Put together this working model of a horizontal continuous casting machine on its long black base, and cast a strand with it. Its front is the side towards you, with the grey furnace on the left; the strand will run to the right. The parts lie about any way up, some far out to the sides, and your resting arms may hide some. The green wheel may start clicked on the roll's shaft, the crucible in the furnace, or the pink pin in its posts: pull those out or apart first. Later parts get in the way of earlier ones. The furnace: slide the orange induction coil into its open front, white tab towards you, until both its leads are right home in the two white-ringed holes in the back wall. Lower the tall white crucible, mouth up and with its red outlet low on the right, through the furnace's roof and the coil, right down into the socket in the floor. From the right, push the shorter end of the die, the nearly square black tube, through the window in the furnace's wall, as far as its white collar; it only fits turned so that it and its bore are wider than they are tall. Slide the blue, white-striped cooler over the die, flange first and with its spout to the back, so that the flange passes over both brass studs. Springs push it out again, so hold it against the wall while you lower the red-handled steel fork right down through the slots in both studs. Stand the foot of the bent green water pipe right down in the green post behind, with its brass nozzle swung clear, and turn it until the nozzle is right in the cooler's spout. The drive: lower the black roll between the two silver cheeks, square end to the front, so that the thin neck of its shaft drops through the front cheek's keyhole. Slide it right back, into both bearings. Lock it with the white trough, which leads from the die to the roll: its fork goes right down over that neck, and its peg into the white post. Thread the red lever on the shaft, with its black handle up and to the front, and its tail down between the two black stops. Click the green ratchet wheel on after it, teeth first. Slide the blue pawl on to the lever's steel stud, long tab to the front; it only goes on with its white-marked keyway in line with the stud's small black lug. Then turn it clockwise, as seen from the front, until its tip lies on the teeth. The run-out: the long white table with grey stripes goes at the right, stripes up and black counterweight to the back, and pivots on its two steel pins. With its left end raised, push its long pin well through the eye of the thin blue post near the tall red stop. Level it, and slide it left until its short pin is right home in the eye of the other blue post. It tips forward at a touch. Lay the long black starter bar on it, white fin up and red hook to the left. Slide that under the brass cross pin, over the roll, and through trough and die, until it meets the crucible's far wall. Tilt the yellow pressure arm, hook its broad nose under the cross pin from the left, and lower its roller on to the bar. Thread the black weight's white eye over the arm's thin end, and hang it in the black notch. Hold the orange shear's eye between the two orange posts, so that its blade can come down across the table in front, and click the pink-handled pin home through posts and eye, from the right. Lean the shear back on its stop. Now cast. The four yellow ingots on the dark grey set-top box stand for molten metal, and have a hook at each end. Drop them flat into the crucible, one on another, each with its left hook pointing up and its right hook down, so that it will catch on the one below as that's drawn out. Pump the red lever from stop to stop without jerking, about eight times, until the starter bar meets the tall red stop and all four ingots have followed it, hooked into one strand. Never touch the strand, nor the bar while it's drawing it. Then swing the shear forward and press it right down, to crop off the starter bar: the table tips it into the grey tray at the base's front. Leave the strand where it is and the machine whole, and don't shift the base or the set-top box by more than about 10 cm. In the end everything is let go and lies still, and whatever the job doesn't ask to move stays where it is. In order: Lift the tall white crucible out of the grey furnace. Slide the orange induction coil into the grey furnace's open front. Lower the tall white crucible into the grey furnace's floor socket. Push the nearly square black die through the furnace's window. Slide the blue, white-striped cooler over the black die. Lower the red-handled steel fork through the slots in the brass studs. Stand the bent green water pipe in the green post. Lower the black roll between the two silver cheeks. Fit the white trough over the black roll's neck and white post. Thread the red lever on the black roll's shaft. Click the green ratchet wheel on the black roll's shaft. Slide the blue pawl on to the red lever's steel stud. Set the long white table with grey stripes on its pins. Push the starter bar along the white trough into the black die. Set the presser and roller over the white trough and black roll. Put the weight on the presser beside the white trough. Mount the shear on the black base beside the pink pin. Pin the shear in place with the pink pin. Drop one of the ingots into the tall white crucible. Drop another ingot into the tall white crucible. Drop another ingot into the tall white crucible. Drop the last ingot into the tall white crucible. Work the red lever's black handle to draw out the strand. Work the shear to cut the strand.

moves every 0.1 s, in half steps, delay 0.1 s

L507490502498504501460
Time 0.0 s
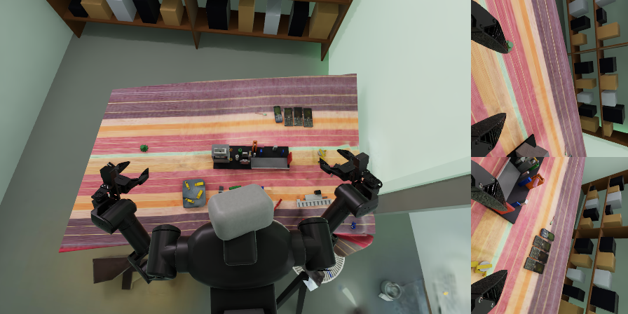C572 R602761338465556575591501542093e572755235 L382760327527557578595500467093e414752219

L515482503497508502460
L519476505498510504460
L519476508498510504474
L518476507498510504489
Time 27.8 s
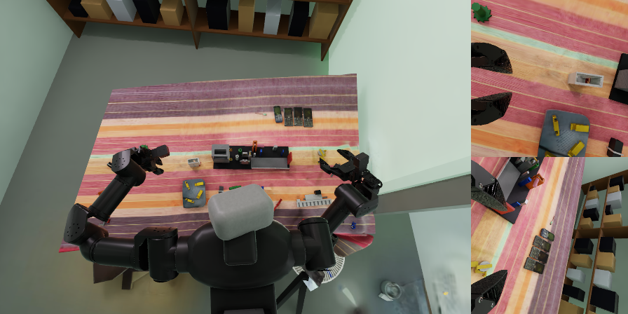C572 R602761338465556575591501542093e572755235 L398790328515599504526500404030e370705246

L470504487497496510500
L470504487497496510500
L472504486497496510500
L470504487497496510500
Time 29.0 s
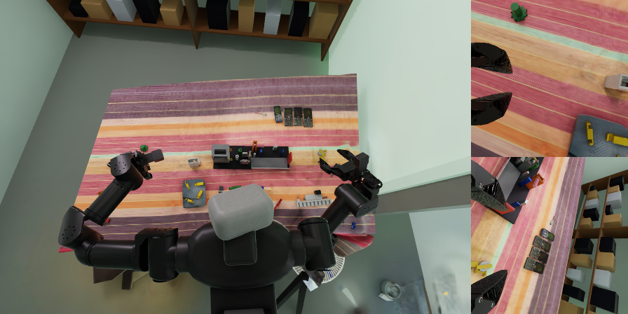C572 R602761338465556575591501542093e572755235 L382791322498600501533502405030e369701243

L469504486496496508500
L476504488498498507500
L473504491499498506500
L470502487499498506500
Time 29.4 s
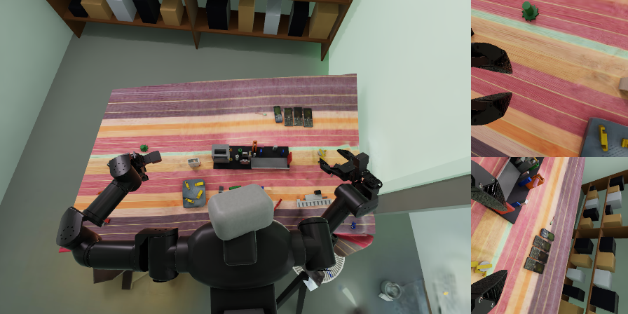C572 R602761338465556575591501542093e572755235 L376791319493600500534502406030e368699242

L469502489
L469502489498498504500
L466502488498496507500
L469502489499496506500
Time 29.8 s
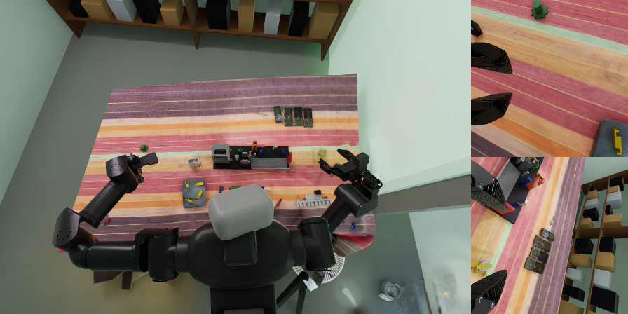C572 R602761338465556575591501542093e572755235 L371792317491600499535502406030e367696241

L468504487499498506500
L472502489
L472502489
L470502487500498503500
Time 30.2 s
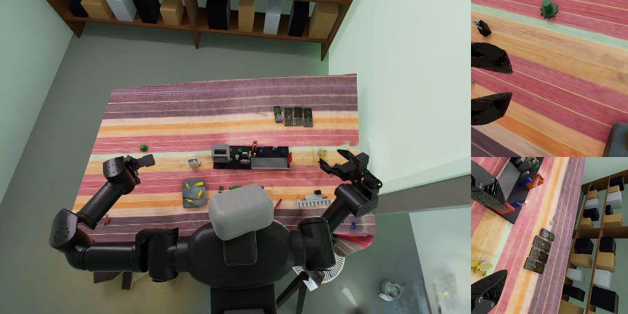C572 R602761338465556575591501542093e572755235 L366792315488599499536503407030e367693240

L466502488
L469502489498498504500
L466502485
L469504486
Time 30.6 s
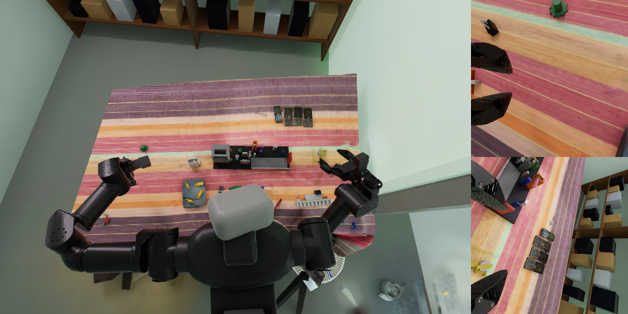C572 R602761338465556575591501542093e572755235 L360792313486599498536503407030e366690240

L466504485498498504500
L470504487
L473504488
L469504486500498503500
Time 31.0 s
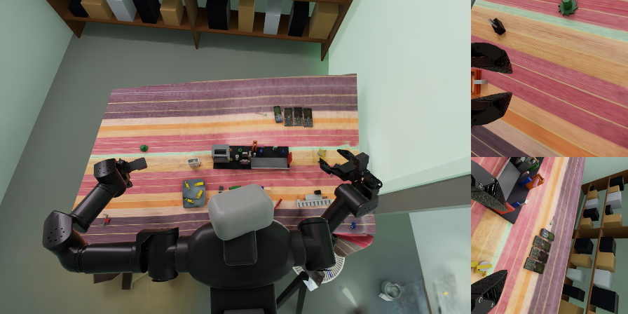C572 R602761338465556575591501542093e572755235 L355793311485599498537503407030e366687239

L466502485
L468504484498498504500
L466504485
L466504485
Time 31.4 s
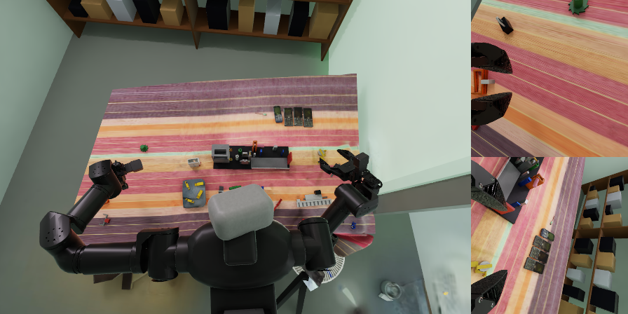C572 R602761338465556575591501542093e572755235 L350793309484599497537504407030e366684239

L466502485498498504500
L470502487
L473504488
L469504486500498503500
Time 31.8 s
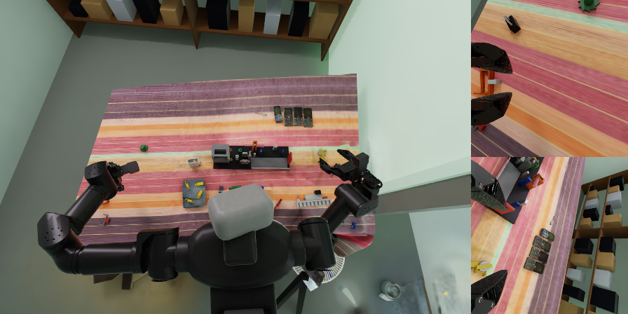C572 R602761338465556575591501542093e572755235 L345794307482598497538504407030e366683239

L466502485
L468504484498498504500
L466502485
L468504484
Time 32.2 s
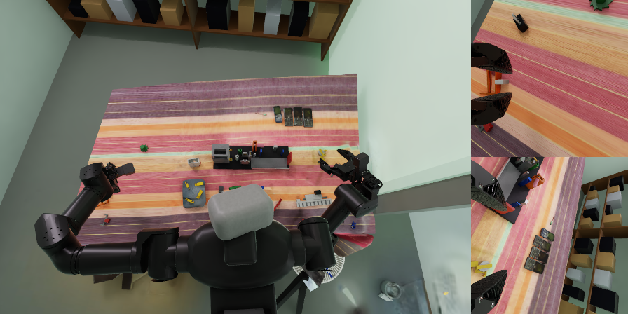C572 R602761338465556575591501542093e572755235 L339794305481598496538504408030e366681239

L466502485500498503500
L472502486
L476502488498498504500
L476502488
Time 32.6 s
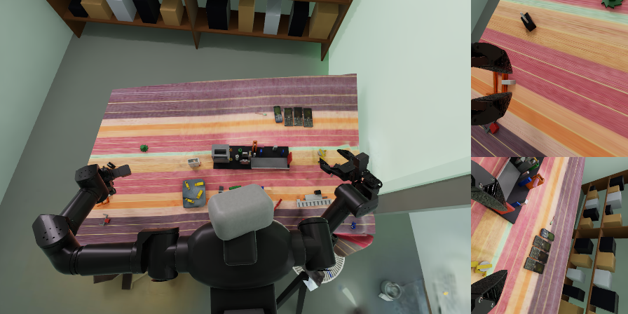C572 R602761338465556575591501542093e572755235 L334794303479598496539504408030e366680238

L477504490
L479504489
L480502490500498503500
L483502491
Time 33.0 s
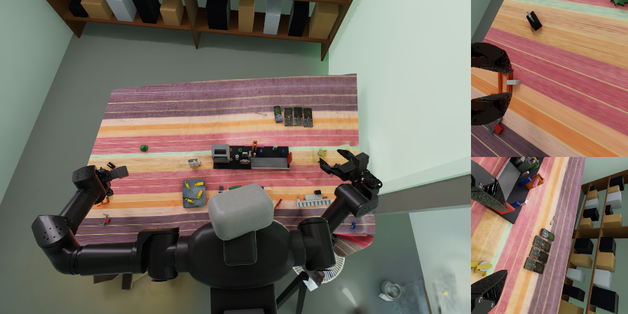C572 R602761338465556575591501542093e572755235 L330795301478598496539505408030e366680238

L484502492
L484502492
L484502492
L485502494
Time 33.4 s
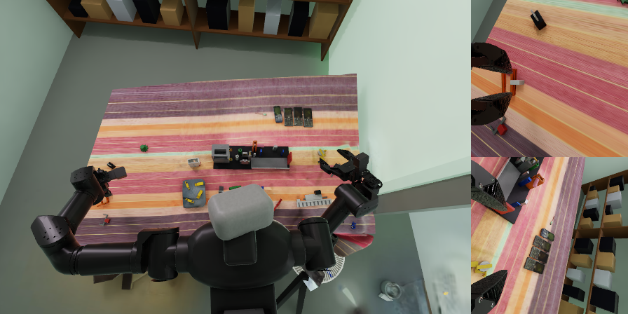C572 R602761338465556575591501542093e572755235 L328795301478597496539505408030e366680238

L487502492500498503500
L487502492
L488502491
L487500492
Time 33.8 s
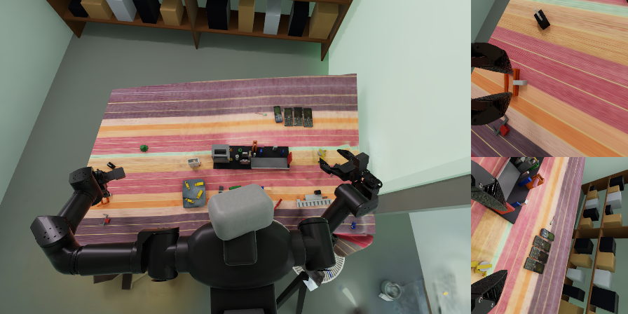C572 R602761338465556575591501542093e572755235 L326795300477597495540505408030e366680238

L487500492
L487502492
L487502492
L487502492500500503500
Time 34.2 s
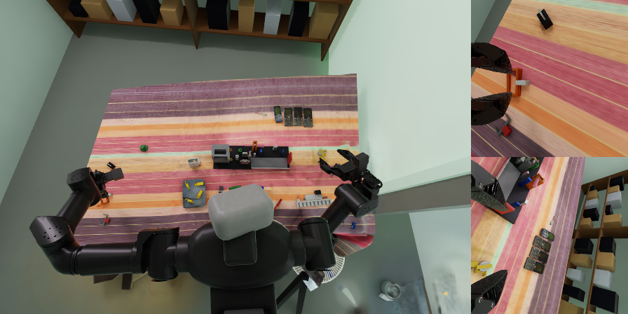C572 R602761338465556575591501542093e572755235 L324795299477597495540505408030e366680238

L491502494
L495502496
L496500498
hold
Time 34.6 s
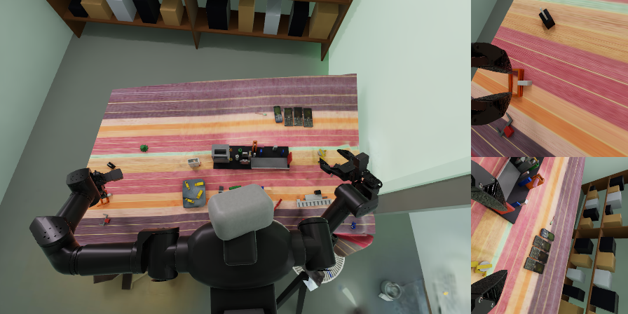C572 R602761338465556575591501542093e572755235 L323795299476597496539506408030e366680238

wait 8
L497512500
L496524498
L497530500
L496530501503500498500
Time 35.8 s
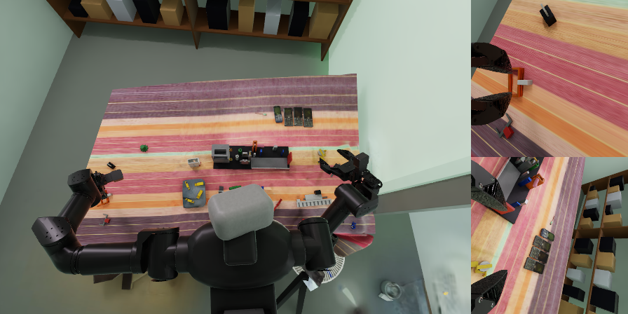C572 R602761338465556575591501542093e572755235 L322798298475597495540505408030e366683238

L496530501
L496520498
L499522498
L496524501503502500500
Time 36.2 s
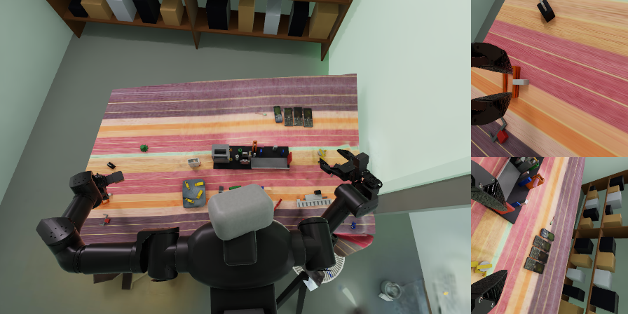C572 R602761338465556575591501542093e572755235 L321803298476597496540506409030e366687238

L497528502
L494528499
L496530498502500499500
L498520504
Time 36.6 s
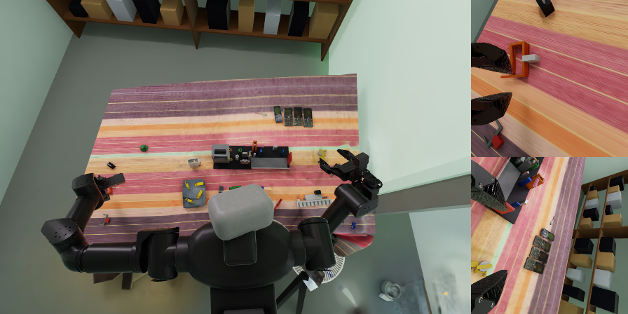C572 R602761338465556575591501542093e572755235 L320809297476597497539507408030e366692238

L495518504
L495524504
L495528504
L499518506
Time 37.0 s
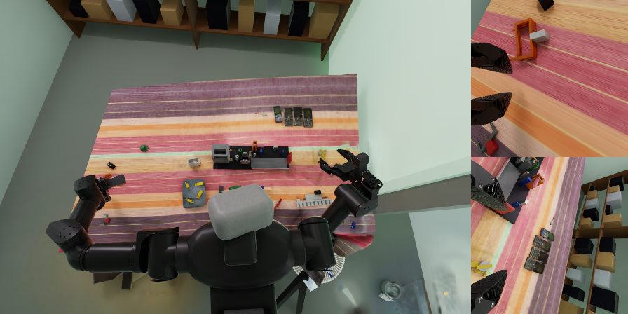C572 R602761338465556575591501542093e572755235 L318814297476597497539507408030e367697239

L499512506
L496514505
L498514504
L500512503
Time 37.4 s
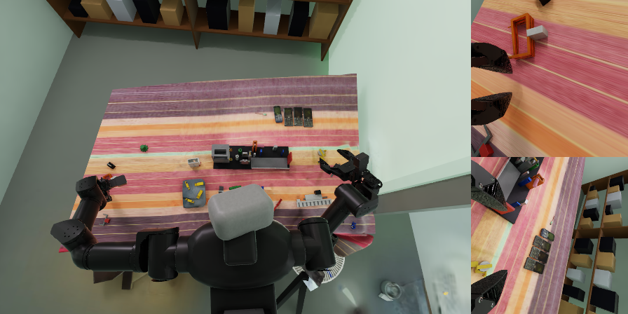C572 R602761338465556575591501542093e572755235 L318817297476597498539507408030e368701239

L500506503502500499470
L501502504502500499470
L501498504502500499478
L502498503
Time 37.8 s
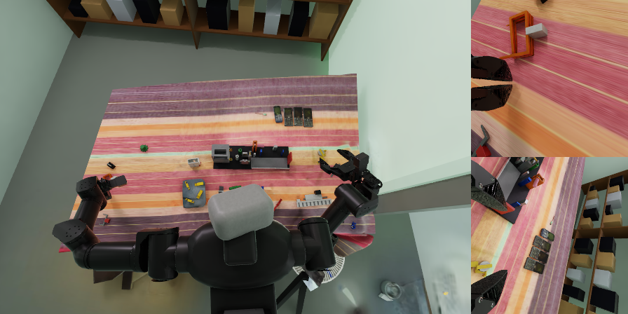C572 R602761338465556575591501542093e572755235 L317819297476597498539508408002e369702239

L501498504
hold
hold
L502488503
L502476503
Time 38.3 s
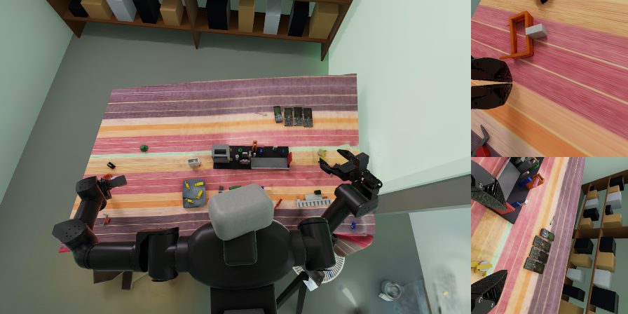C572 R602761338465556575591501542093e572755235 L318818297477597498539508408000e368702239

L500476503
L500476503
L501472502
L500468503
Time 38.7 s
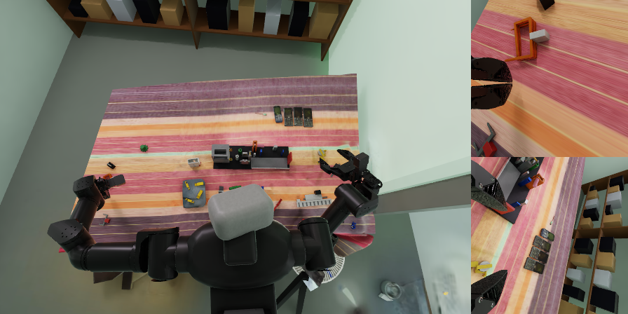C572 R602761338465556575591501542093e572755235 L318814297477597498539508408000e367698239

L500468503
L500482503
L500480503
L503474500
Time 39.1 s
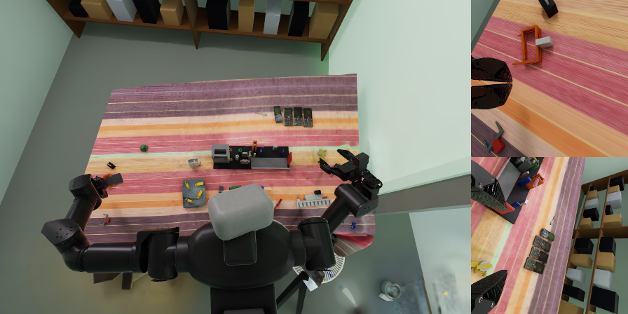C572 R602761338465556575591501542093e572755235 L318809297477597498539508408000e366692238

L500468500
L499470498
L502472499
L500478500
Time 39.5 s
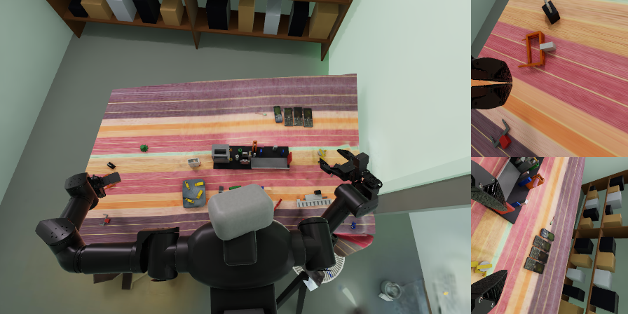C572 R602761338465556575591501542093e572755235 L318803298477597499539508408000e366687238

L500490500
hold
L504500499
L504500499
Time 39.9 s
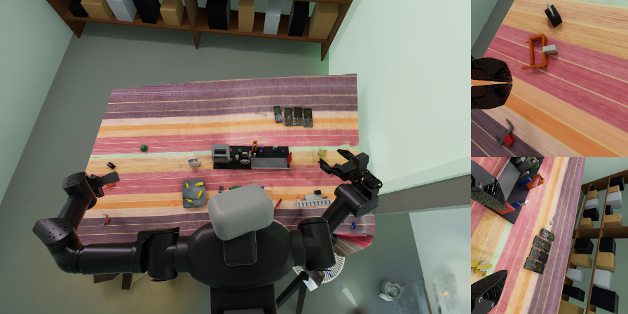C572 R602761338465556575591501542093e572755235 L317801298476597498539508408000e366685238

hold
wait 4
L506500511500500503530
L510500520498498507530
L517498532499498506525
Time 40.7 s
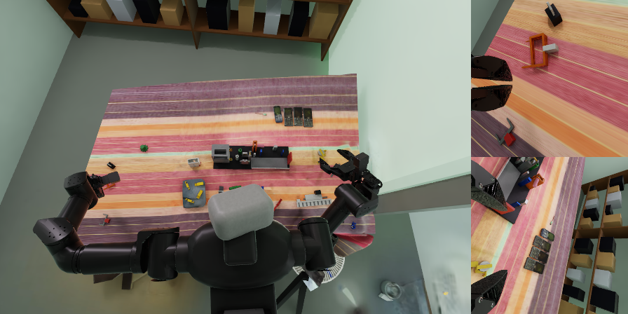C572 R602761338465556575591501542093e572755235 L317801298475597497540508409012e366686238

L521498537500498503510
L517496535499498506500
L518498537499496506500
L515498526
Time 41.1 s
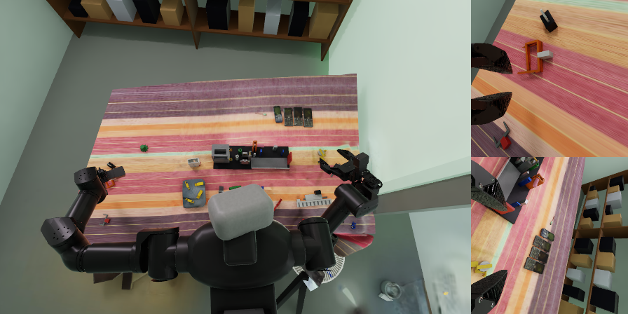C572 R602761338465556575591501542093e572755235 L320800303470595494541507409029e366692239

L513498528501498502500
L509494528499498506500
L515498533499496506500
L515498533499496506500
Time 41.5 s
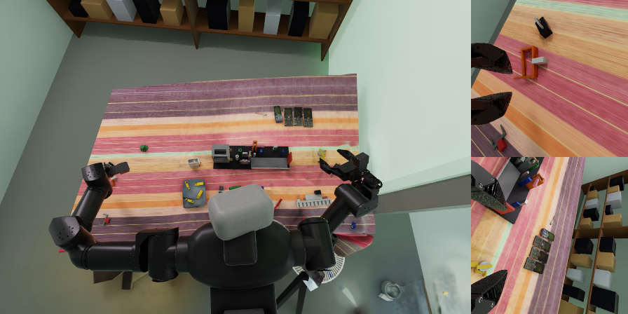C572 R602761338465556575591501542093e572755235 L323800308467594492542507410029e368698241

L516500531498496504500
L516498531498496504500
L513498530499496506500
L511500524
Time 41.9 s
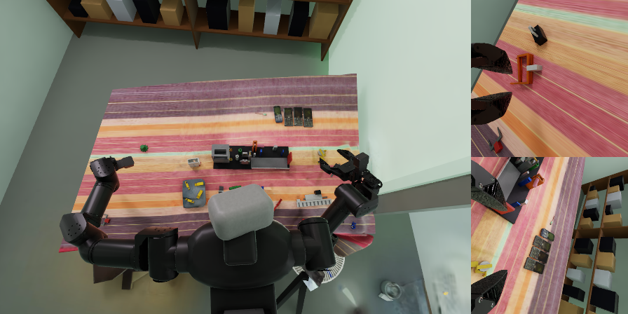C572 R602761338465556575591501542093e572755235 L325799313464593490544507411029e370706245

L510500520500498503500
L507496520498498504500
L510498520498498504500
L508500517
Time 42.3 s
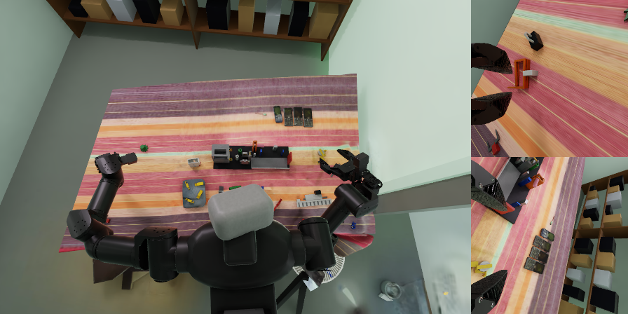C572 R602761338465556575591501542093e572755235 L327799317461591488545507411029e372709248

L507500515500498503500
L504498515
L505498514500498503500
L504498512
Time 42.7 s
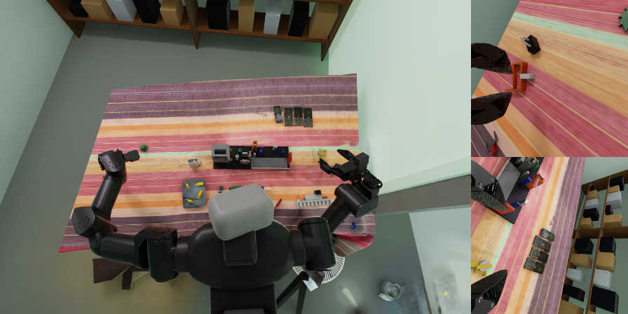C572 R602761338465556575591501542093e572755235 L329799320460591487545508411029e374712251

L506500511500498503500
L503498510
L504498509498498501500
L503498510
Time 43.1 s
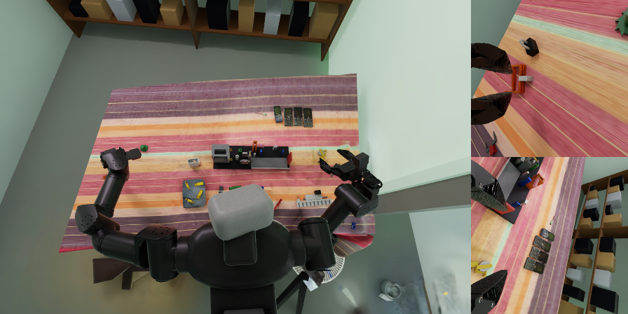C572 R602761338465556575591501542093e572755235 L330799322459590486546508412029e375713253

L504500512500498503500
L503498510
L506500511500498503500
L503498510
